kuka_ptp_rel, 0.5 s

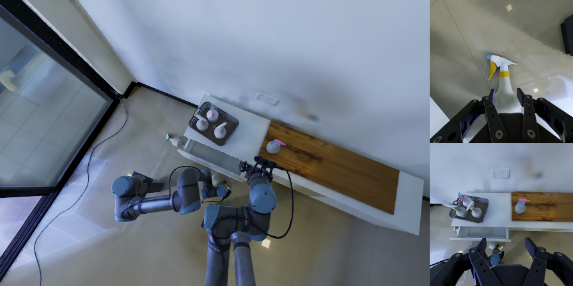R joints -72 -53 -111 -79 84 16, 366 -360 858, 48 2 -88, 1 -100 -2, 88. L joints -149 -164 -93 -13 100 54, 232 -257 78, 13 6 -99, -91 40 -10, 56. Camera 205 -219 1640, 24 10 -96, 37 -93 0

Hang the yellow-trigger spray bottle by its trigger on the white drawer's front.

L: PTP_REL {A1 0.38, A2 -3.39, A3 2.36, A4 1.09, A5 0.00, A6 0.39}
L: GRIP(55.6)
